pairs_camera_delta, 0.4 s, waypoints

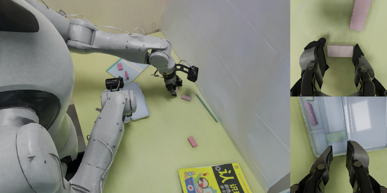R -92 59 929, -5 15 99, 99 -15 7, 23. L 142 -31 1051, 34 56 75, -20 83 -53, 43. Camera 859, 0 -57 -82

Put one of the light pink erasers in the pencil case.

R: position x=+18 y=+33 z=-34 rotation rx=+0.6 ry=+8.7 rz=+13.1 grip=-2 | L: position x=+3 y=-22 z=-33 rotation rx=-0.3 ry=+0.4 rz=-0.3 grip=-14
